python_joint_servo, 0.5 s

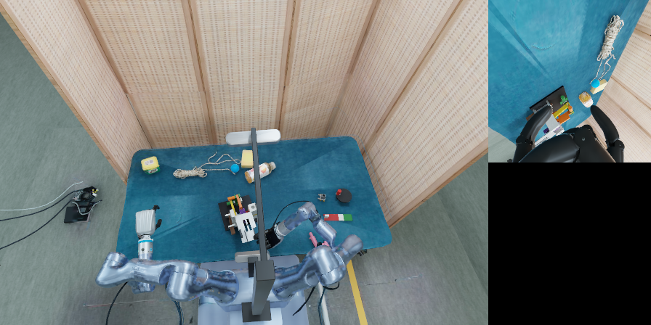R joints 25 -111 73 -99 70 83 294, 229 -14 109, 28 96 3, 4 2 -100, 2, tips -25 101 101, -48 105 127, -52 87 95, -55 85 65, -70 83 53. L joints -15 -72 11 -93 74 107 9, 332 409 206, 53 -50 -69, 82 7 57, 47, tips 24 96 122, 45 129 140, 38 76 82, 48 74 63, 62 70 51. Camera -181 36 1406, 54 -2 -84, -6 -100 -1
right.servo_j([0.438, -1.932, 1.276, -1.731, 1.223, 1.450, 5.124])
right.gripper.move(0.002)
right.move_thumb(-0.025, 0.101, 0.101)
right.move_index(-0.048, 0.105, 0.127)
right.move_middle(-0.052, 0.087, 0.095)
right.move_ring(-0.055, 0.085, 0.065)
right.move_little(-0.070, 0.083, 0.053)
left.servo_j([-0.257, -1.261, 0.194, -1.625, 1.284, 1.861, 0.162])
left.gripper.move(0.047)
left.move_thumb(0.024, 0.096, 0.122)
left.move_index(0.045, 0.129, 0.140)
left.move_middle(0.038, 0.076, 0.082)
left.move_ring(0.048, 0.074, 0.063)
left.move_little(0.062, 0.070, 0.051)

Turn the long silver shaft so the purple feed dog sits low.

right.servo_j([0.471, -1.927, 1.282, -1.696, 1.236, 1.442, 5.118])
right.gripper.move(0.000)
left.gripper.move(0.053)
